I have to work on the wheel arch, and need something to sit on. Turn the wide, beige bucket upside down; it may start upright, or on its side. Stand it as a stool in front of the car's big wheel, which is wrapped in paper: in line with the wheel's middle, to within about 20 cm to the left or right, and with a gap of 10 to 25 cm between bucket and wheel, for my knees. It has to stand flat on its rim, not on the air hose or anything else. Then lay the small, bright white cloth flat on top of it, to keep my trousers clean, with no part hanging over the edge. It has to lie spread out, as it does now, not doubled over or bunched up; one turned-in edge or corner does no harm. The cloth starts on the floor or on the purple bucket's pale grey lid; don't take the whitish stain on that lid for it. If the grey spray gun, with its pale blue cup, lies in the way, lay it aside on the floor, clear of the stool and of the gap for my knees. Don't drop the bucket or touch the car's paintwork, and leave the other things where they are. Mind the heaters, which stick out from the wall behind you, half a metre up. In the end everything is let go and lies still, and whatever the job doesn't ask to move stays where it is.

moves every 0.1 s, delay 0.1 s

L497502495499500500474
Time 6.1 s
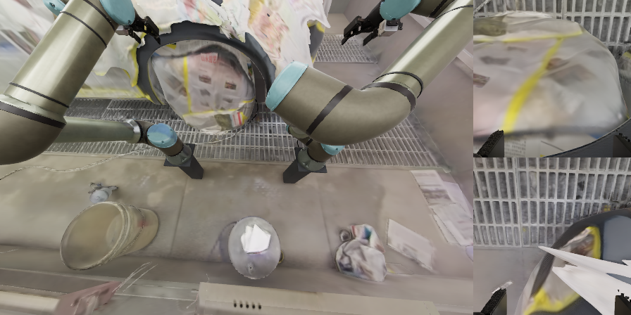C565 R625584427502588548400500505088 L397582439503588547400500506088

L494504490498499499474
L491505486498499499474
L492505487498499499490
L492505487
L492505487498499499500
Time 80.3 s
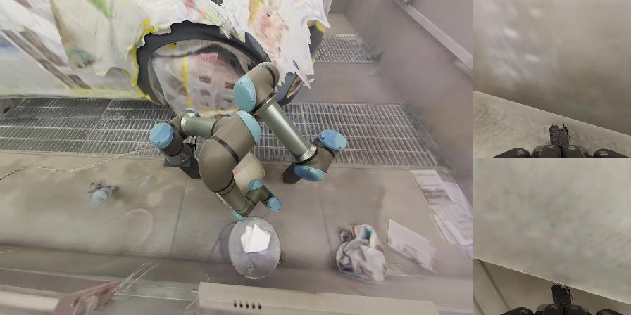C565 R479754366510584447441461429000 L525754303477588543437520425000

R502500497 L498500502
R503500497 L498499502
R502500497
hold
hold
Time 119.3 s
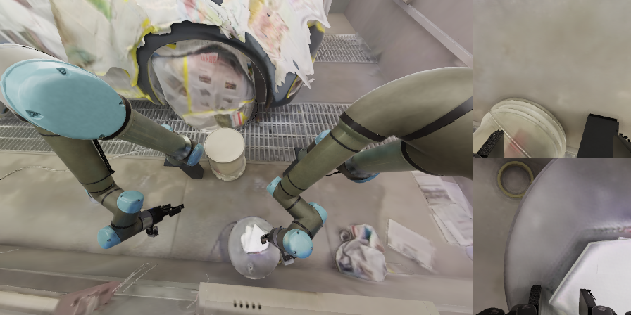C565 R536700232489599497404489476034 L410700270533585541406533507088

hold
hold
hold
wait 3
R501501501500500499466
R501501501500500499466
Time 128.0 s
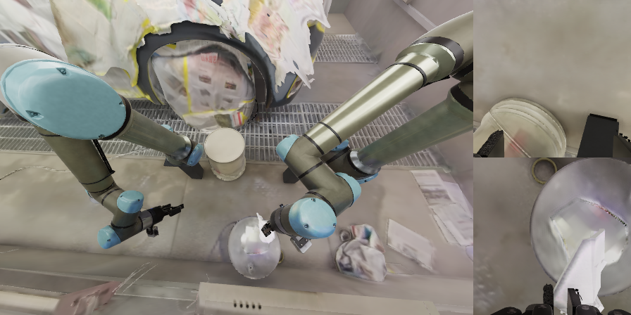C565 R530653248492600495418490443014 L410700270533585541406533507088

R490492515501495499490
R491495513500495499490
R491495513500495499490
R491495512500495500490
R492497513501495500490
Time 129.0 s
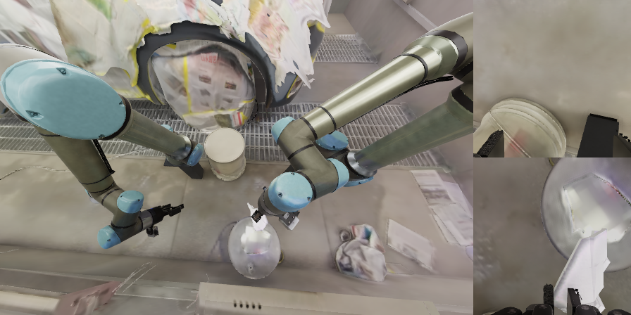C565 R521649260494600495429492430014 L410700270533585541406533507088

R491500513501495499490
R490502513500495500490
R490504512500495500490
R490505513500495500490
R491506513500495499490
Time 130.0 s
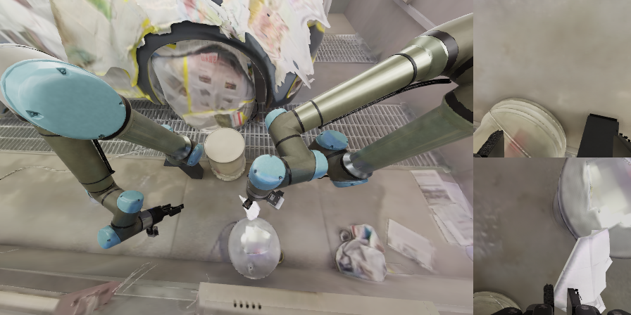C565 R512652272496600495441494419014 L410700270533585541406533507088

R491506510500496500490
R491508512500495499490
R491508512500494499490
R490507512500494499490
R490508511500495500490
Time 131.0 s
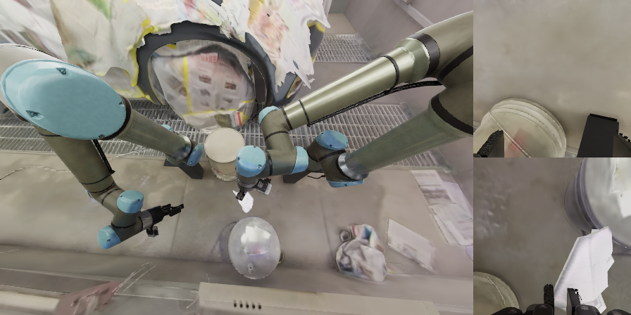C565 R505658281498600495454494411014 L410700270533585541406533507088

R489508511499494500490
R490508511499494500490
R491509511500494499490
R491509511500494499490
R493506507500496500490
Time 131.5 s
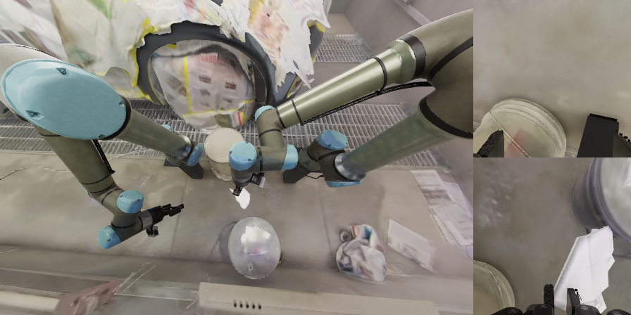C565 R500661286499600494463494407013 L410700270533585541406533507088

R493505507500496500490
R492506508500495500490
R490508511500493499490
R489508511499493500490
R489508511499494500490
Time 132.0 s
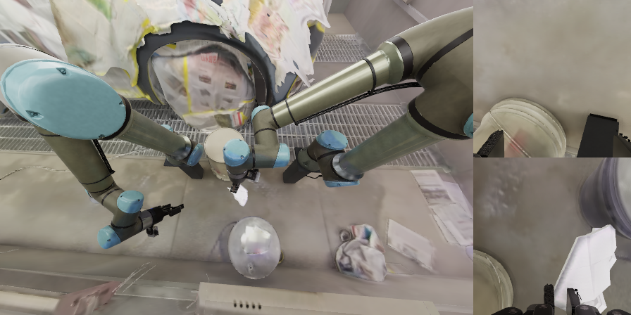C565 R496664290500600494471494404013 L410700270533585541406533507088

R490508511499494500490
R493506508500495500490
R493505508500494500490
R492505510500494500490
R490506513499493500490
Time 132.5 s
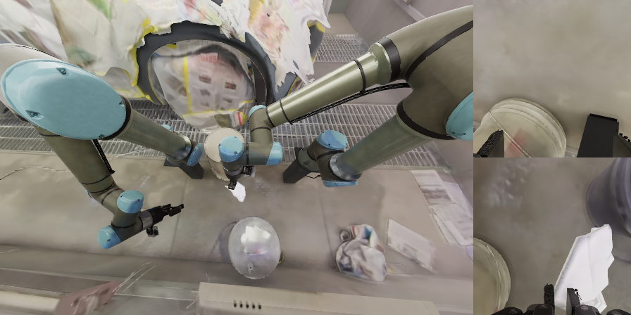C565 R493667294500600493480493402013 L410700270533585541406533507088

R490506512499493500490
R490506512499492500490
R492505509500494500490
R492504511499494500490
R493503512499494500490
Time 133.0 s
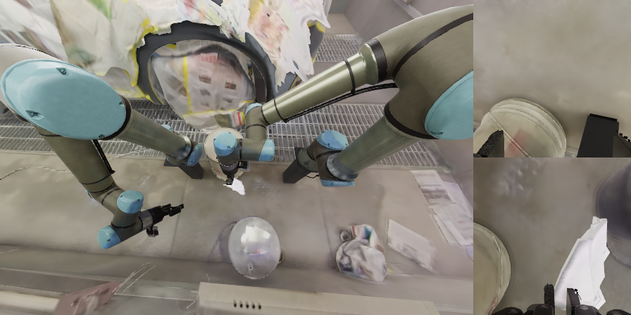C565 R489669299501600492491492401013 L410700270533585541406533507088

R492503515499492500490
R493503514499492500490
R492504514499492500490
R494503510499494500490
R495502511500495500490
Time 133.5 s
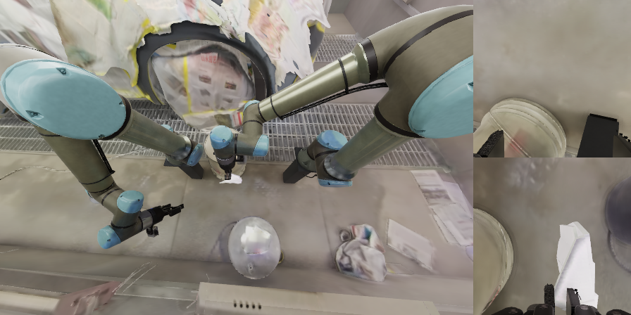C565 R485670305501600491502491400013 L410700270533585541406533507088

R496501513500495500490
R496501516499495500490
R496501516499495500490
R496501516499495500490
R496501516500494500490
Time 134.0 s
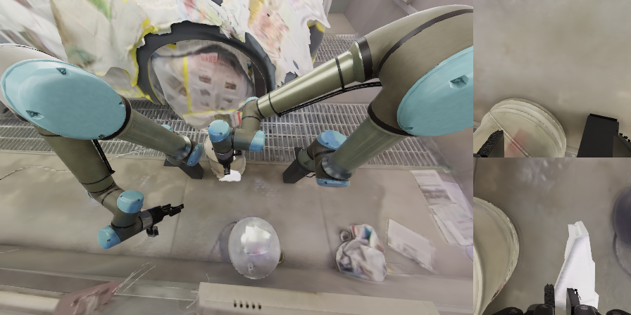C565 R484671311502599490510490401013 L410700270533585541406533507088

R497501512499496500490
R498502512
R498504513
R498505516
R497505516
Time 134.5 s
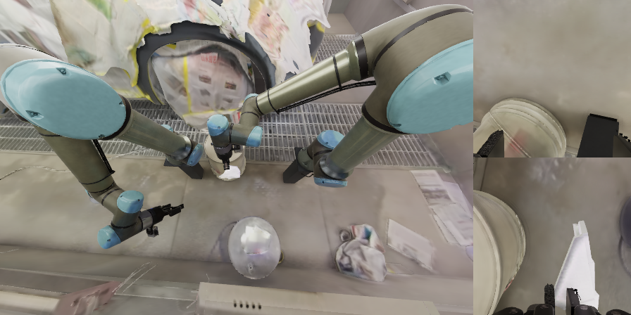C565 R482671318502599489515489402013 L410700270533585541406533507088

R498505516
R498505517
R498504516
R498505516
R497505515
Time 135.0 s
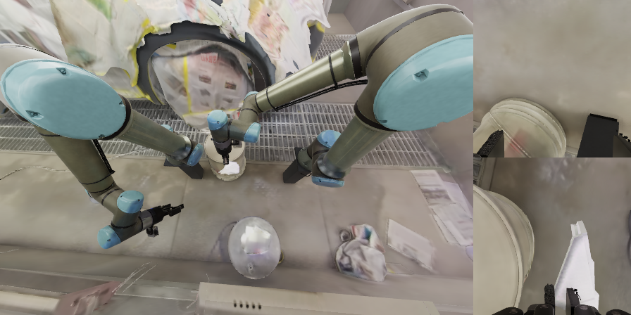C565 R481673325502599489515489402012 L410700270533585541406533507088

R497505516
R497505516
R497505516
R497506516
R498505515
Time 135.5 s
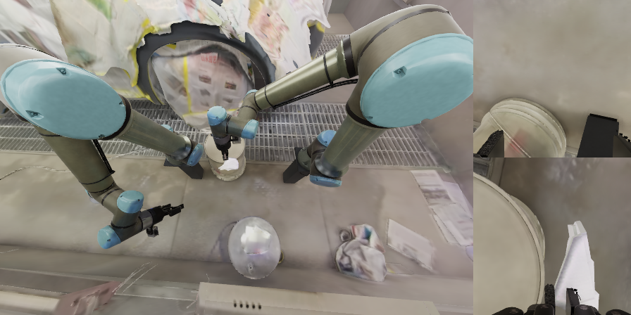C565 R480675332502599489515489402012 L410700270533585541406533507088

R498506515
R497505515
R497506516
R497506516
R497507516
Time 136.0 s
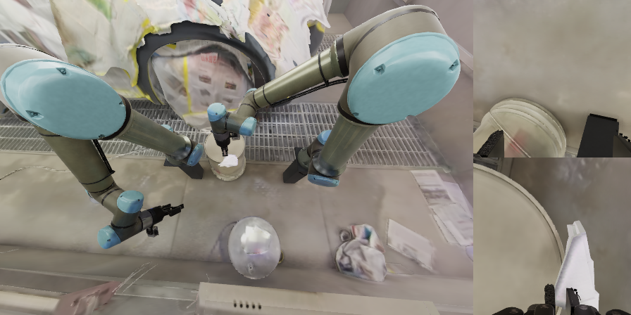C565 R479678338502599489515489402012 L410700270533585541406533507088

R497506516
R498505515
R498506515
R498506515
R497507515
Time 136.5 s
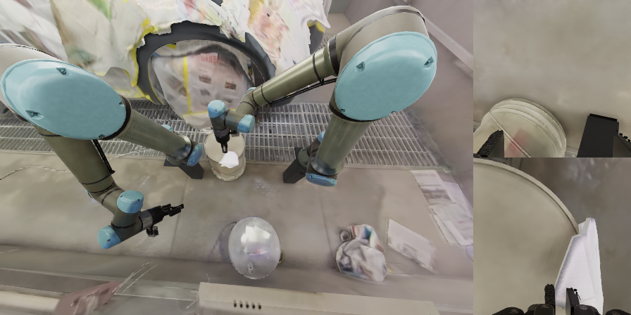C565 R478680345502599489515489402012 L410700270533585541406533507088

R497506515
R497507516
R498506516
R498505513
R498505513
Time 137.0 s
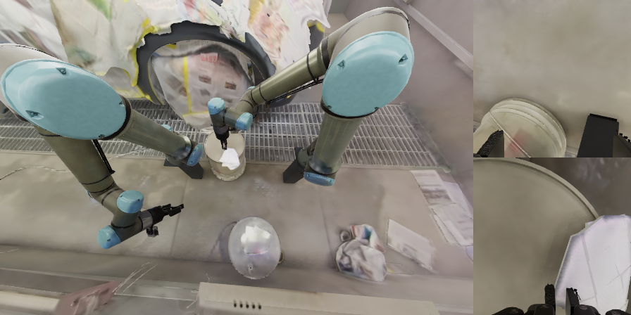C565 R477683352502599489515489402012 L410700270533585541406533507088

R497505514
R497506516
R497506516
R498506516
R498505515
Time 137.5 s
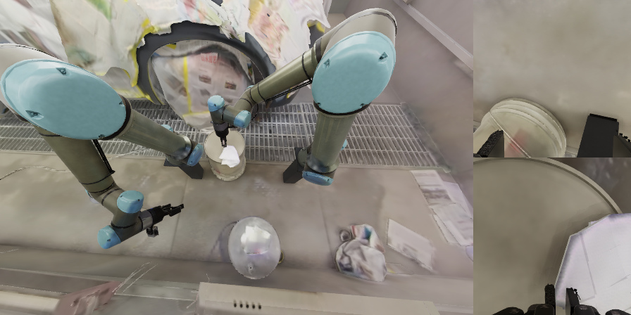C565 R476685358502599489515489402012 L410700270533585541406533507088

R498505515
R497505516
R497505516
R497505516
R498505516
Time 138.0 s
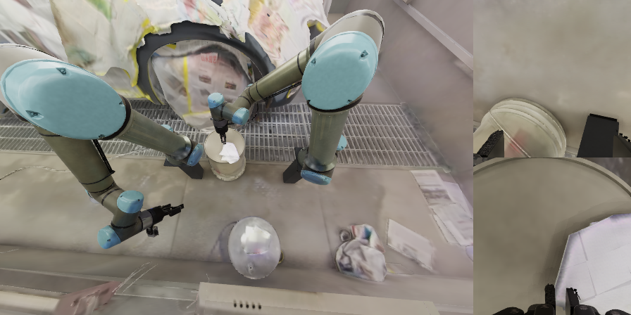C565 R475687365502599489515489402012 L410700270533585541406533507088

R499504512
R499503512
R498504513
R497504517
R498505515
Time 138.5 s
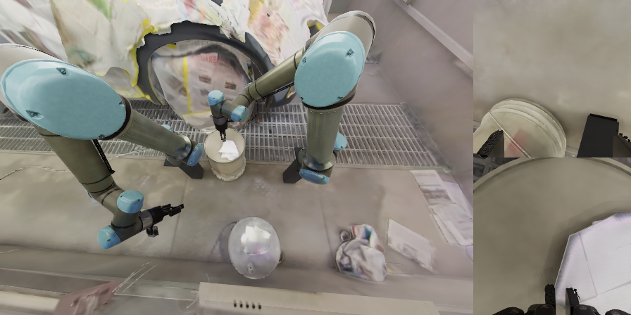C565 R474689371502599489515489402012 L410700270533585541406533507088

R499504513
R499503512
R498502511
R498502511
R499503509
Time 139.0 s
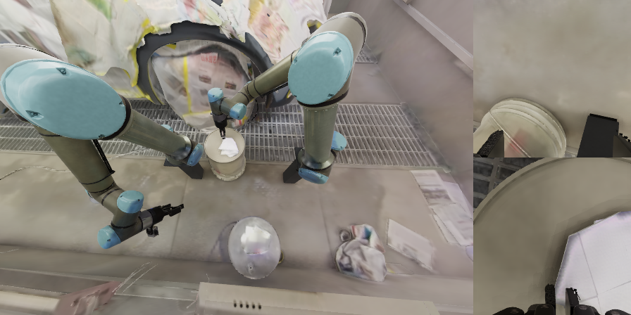C565 R473690377502599489515489402012 L410700270533585541406533507088

R499502509
R500502508
R500502506
R500502505
R499501505
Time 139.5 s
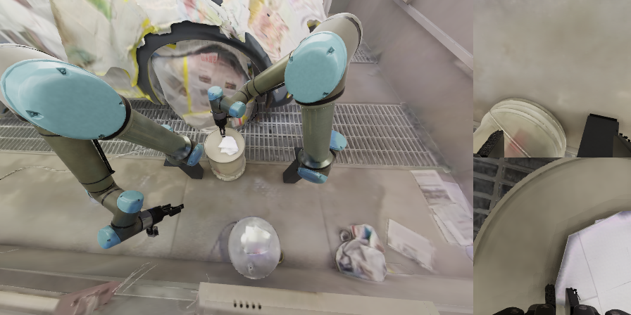C565 R473690380502599489515489402011 L410700270533585541406533507088

R499501507
R500501506
R500502505
R500501504
R500501504
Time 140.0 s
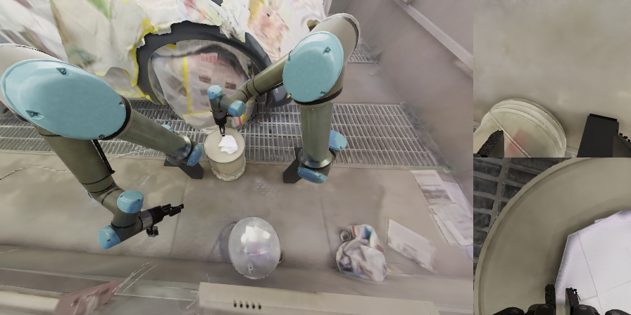C565 R472690382502599489515489402011 L410700270533585541406533507088

R500501504
R500501503
R500501502
R500501502
R500501503
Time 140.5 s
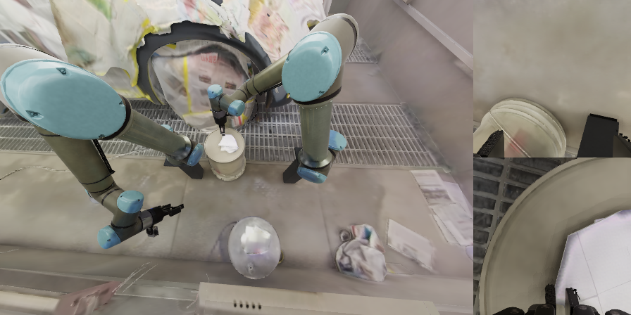C565 R472690383502599489515489402011 L410700270533585541406533507088

R500501504
R500501504
R500501503
R500501503
R500501503
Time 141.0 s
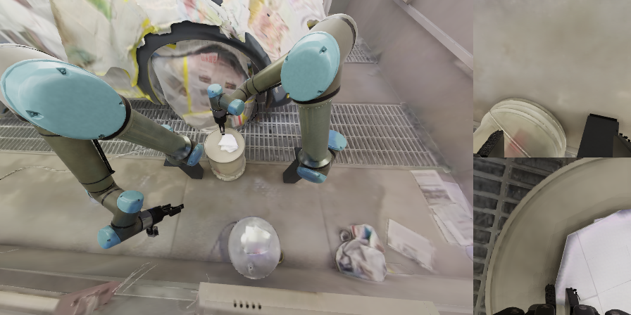C565 R472690385502599489515489402011 L410700270533585541406533507088

R500501503
R501501502
hold
hold
hold
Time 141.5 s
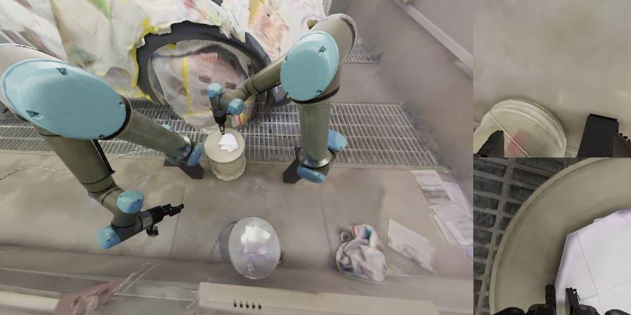C565 R472690386502599489515489402011 L410700270533585541406533507088

hold
hold
hold
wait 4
R500500500500500500540
R500500500500500500540
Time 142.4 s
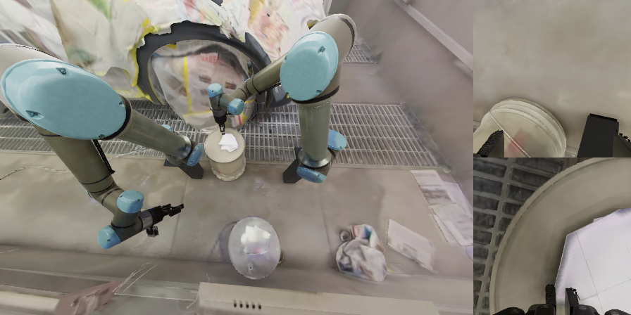C565 R472691386502599489515489402011 L410700270533585541406533507088

R500500500500500500540
R500500500500500500540
R500500500500500500540
R500500500500500500540
R500500500500500500527
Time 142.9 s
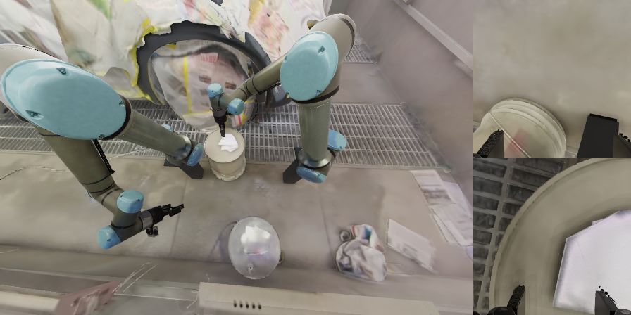C565 R472691386502599489515489402067 L410700270533585541406533507088

R500500500500500500515
hold
hold
hold
hold
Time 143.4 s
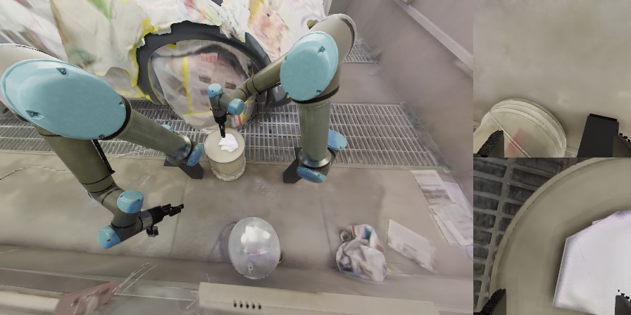C565 R472691386502599489515489402088 L410700270533585541406533507088

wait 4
R499499500
R499497500
R499481499
R499465498
R497453494
R496455491
R495456487
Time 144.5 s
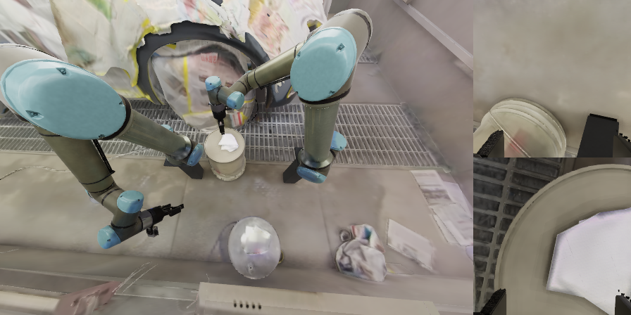C565 R472679384502599489515489402088 L410700270533585541406533507088

R495456487
R495456485
R494456485
R494456484
R494456485
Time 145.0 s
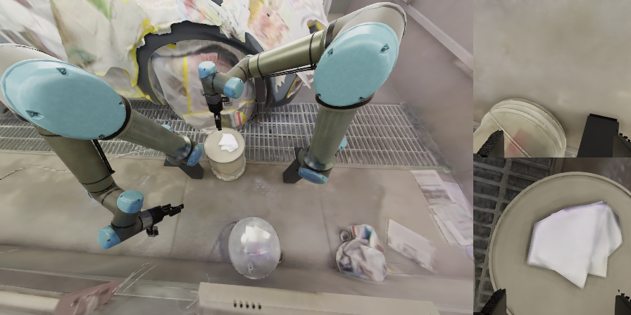C565 R470660378502599489515489402088 L410700270533585541406533507088

R497472490
R498487496
hold
hold
hold
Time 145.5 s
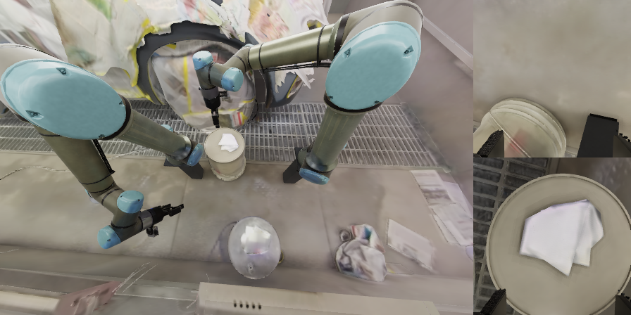C565 R469651375502599489515489402088 L410700270533585541406533507088

hold
hold
hold
hold
hold
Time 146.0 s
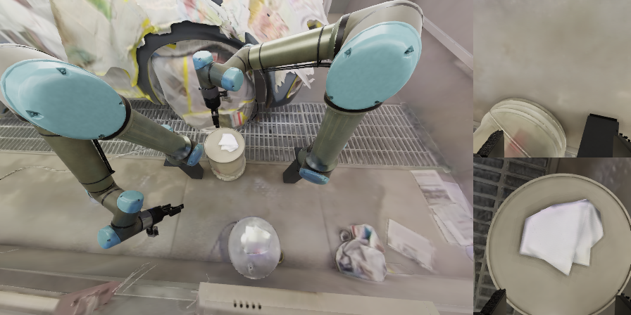C565 R469651375502599489515489402088 L410700270533585541406533507088

hold
hold
hold
hold
hold
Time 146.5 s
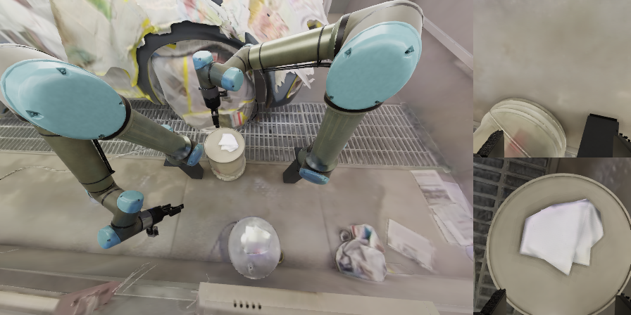C565 R469651375502599489515489402088 L410700270533585541406533507088

done
